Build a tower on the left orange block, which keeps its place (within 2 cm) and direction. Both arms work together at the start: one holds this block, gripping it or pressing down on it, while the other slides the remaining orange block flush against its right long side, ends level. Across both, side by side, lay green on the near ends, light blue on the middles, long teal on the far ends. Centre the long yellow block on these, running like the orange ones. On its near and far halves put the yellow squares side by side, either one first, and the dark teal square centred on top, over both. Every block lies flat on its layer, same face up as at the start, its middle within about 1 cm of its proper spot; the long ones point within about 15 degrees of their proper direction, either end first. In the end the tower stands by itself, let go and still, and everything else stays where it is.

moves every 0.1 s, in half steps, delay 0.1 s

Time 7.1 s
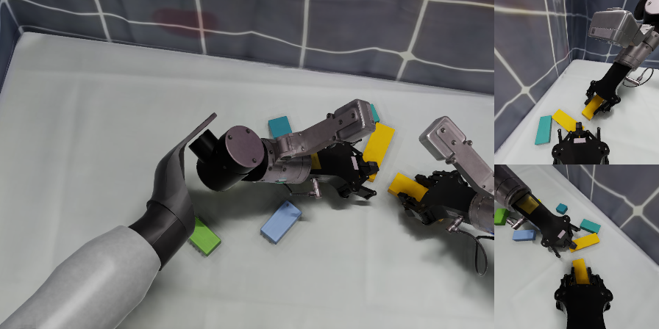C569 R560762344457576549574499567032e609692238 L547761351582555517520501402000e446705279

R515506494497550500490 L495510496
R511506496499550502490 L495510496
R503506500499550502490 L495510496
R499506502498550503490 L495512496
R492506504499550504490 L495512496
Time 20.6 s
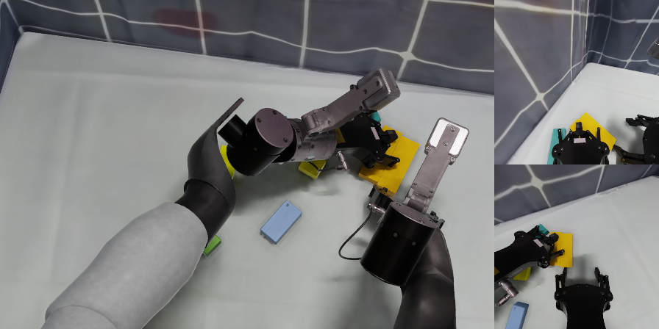C569 R558763338525585547588500452069e560722232 L555761364579555528533500405000e461696283

L495510496
L495510496
L495510496
L495510496
L494488498
L492468497
R500482500500498500500 L478430496500494500514
R500464500 L466402492502488497506
R468454499503486500500 L424420485504478495506
R435454496503470500500 L391448475504470495500
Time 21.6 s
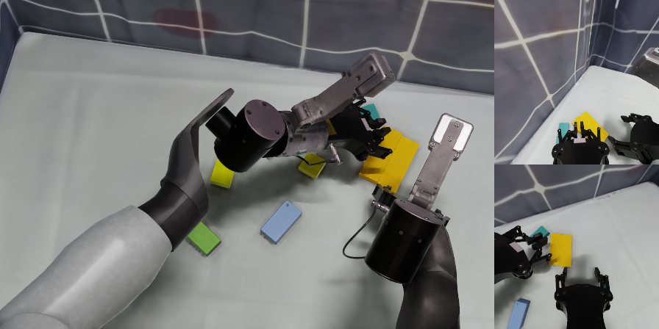C569 R558758338524585548589500455069e561722232 L548749363575557533540500408007e446702281

R397472487506452499494 L368478468502464497506
R376488485507442498494e546498492 L368488466502464497505
R371500478505438496491e563490503 L369494464502464497507
R373498482507436498494 L368496466502462497505
R370498483507436500492 L368496466501462496508
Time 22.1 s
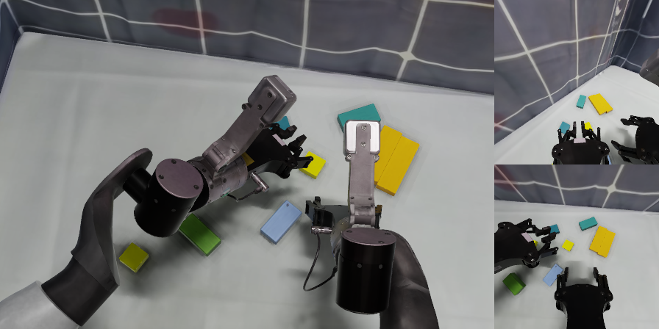C569 R529753334499582557600501500061e568721233 L514745356561555558568501427014e420714260

R373500482508436499495 L367498467501464496506
R373500482508436499493e555450569 L366498469502462497508
R375502483507436500495e545440584 L366498469501462498505
R393504489508442499494 L368498466501462498507
R406506492506450499500 L364496468503462500505
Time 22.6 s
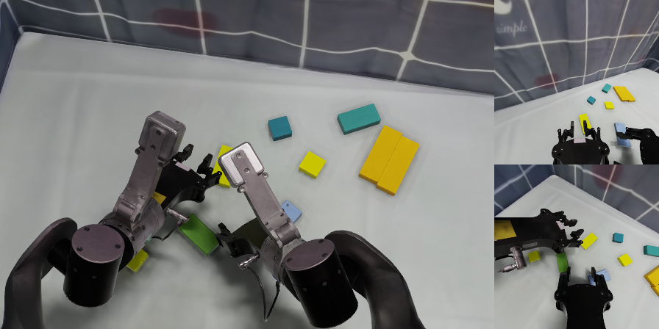C569 R494753329464578552583502556051e579712246 L479745349538553576589500455025e407716235

R434516495503466500500 L365498466501462498508
R457520500503480500500 L366498469502462497506
R481518498501490498500 L366496469504462498508
R494506501e503486512 L364498468503460500505
Re506488509 L376498472501464498507
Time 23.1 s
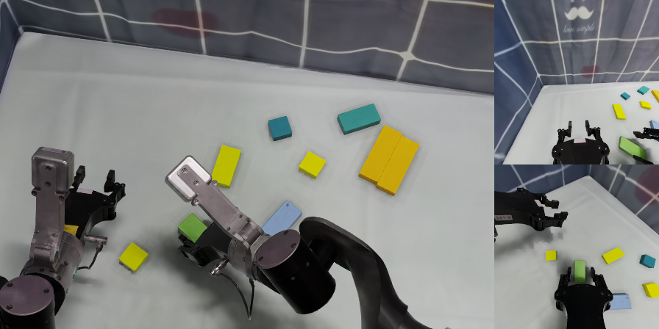C569 R481757327453577543568500573048e579705255 L444744341510551585599501488036e402713214

R502500504 L389498474501468498505
L418500483503476500500
L444504488503482500500
L472502494501490498500
L491498498
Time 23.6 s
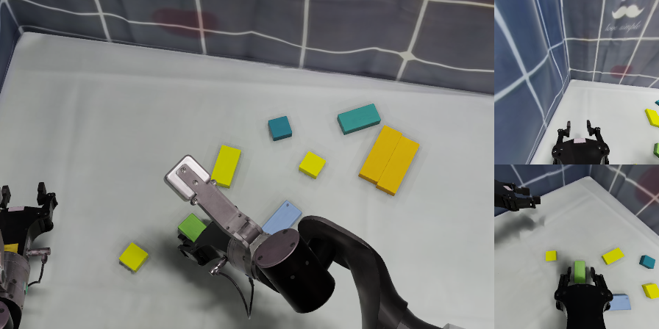C569 R482757328453577544568500573048e579703256 L422746336490550586599500511042e404711203

L499496502
L500496503
L500496503
L500496503
L502496501
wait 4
R496514499500506500500
R493528500500510500500
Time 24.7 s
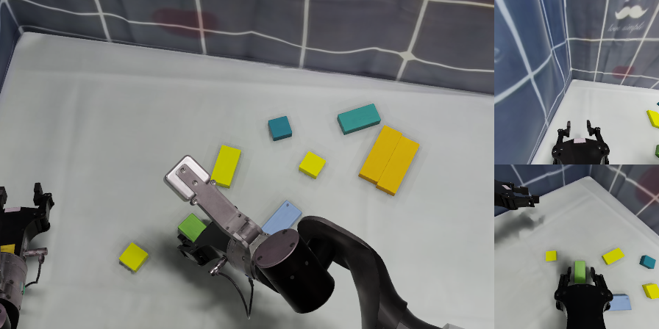C569 R481757328454577544569500573048e579704256 L421745336490550586599500511042e405711203

R492532494
R498528496
R501520498
R501512498
R501504498500500500472
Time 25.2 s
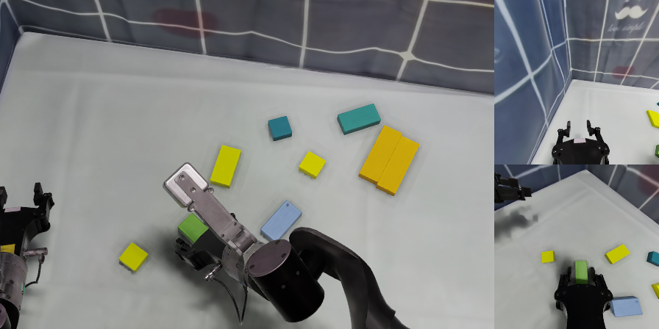C569 R481763328455577546571500570048e577706255 L421745336490550586599500511042e405711203

R500502497500500500472
R498500499500500500482
R498500499500498500492
R500500500500498500492
R502500501500500500492
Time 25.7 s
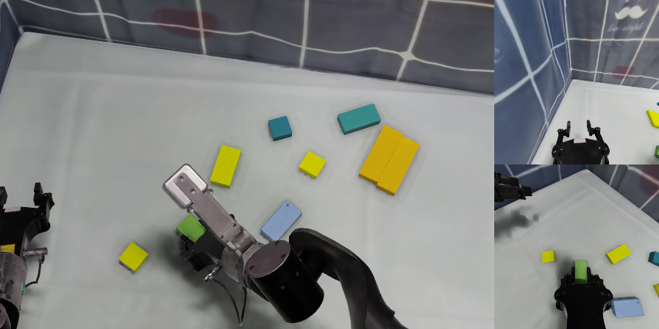C569 R480763327455577545571500571029e577706255 L421745336490550586599500511042e405711203

hold
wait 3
R500482500
R500466500
R517452508502498501490
R538448513502494501490
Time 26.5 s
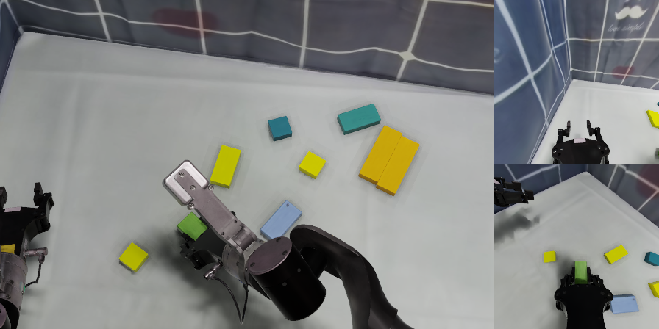C569 R481759327455577545571500571029e579705255 L421745336490550586599500511042e405711203

R578462529503490500490
R604476538503486500490
R629492547502486497490
R631498549501486496490
R634500548501488496490
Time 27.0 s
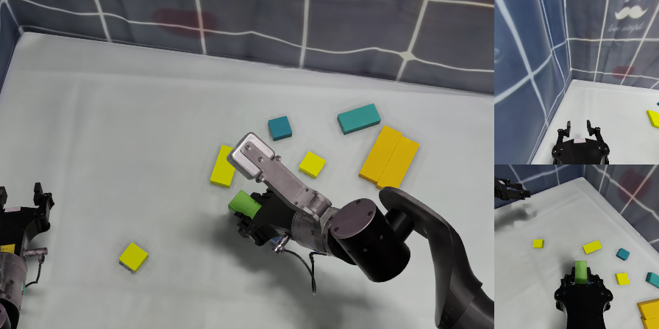C569 R503753334448576539562501579029e595693256 L421745336490550586599500511042e405711203

R632498547501486498490
R634500548501486498490
R634500548501488496490
R619504545501490496490
R606508539501490498490e496490509
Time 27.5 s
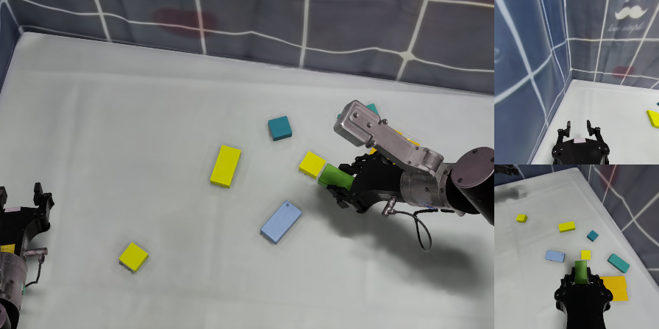C569 R537753346444576532549500587029e604681255 L421745336490550586599500511042e405711203

R574518525500492500490e488504509
R542524517
R512516507
R502506501
R496502499
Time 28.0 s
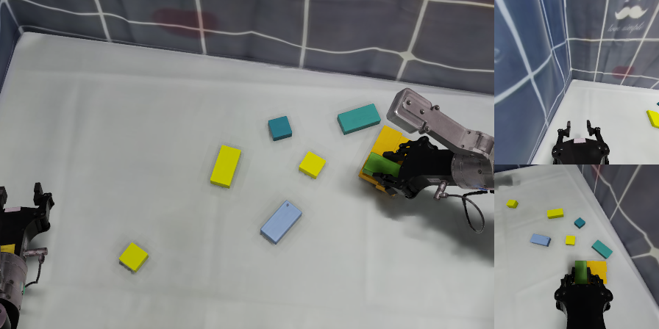C569 R548756350443576530546500589029e603680257 L421745336490550586599500511042e405711203

hold
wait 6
R500510497
R498520496
R500520497
R500512500
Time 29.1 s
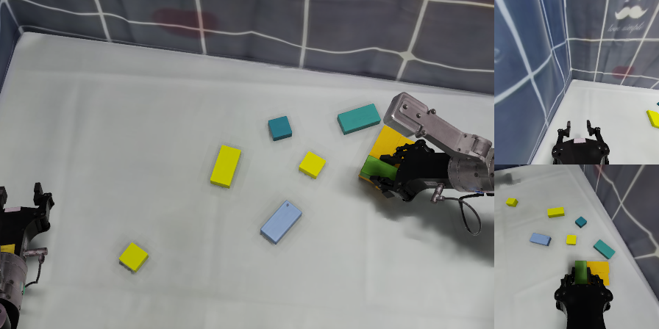C569 R548758350442576529546500589029e602681257 L421745336490550586599500511042e405711203

R502504501500500500515
R500502500500500500515
R501502498500500500511
hold
hold
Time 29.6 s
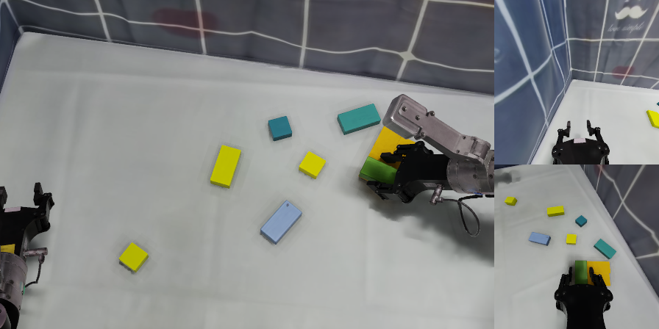C569 R548759350442576529545500589042e602681257 L421745336490550586599500511042e405711203

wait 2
R500482500
R500466500
R484454495502502501500
R465452486502506501500
R430468470502512504511
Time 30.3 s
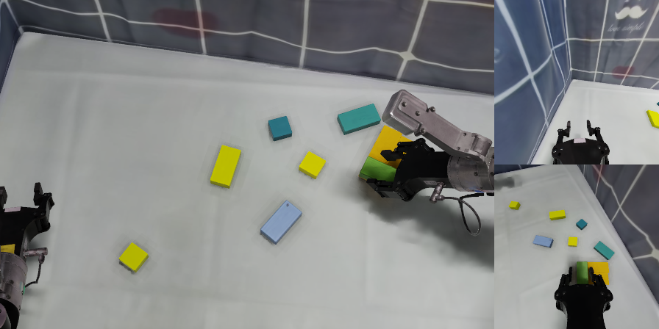C569 R545753348444577531548500588042e605681254 L421745336490550586599500511042e405711203

R404482458504516508511
R386502442504516508516
R385508441502516507510
R395514443501514508512
R405516451502512507508e470564477
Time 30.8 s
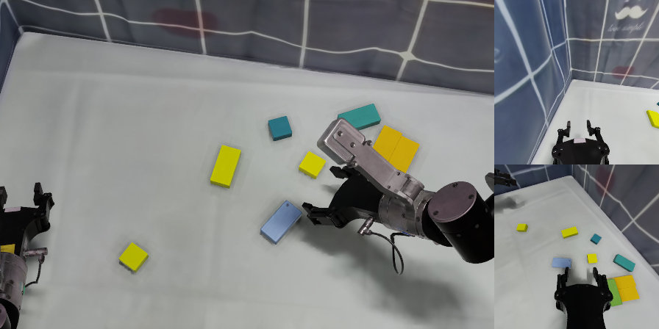C569 R520752338446572544562499579063e605688248 L421745336490550586599500511042e405711203

R436524465501508506507e473554482
R455526476500504507500
R483518492
R492506497
hold
